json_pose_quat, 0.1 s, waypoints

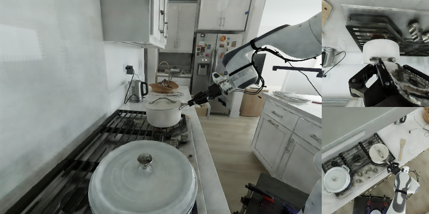R 577 -80 174, 65 53 -55, -63 78 1, 23. Camera 196 586 426, 63 -69 -35, -73 -68 3
{"arm": {"position": [0.577, -0.080, 0.174], "rotation": [0.446, -0.293, 0.830, 0.161], "gripper": 0.023}}

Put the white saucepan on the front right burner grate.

{"arm": {"position": [0.588, -0.091, 0.188], "rotation": [0.469, -0.303, 0.811, 0.176], "gripper": 0.000}}
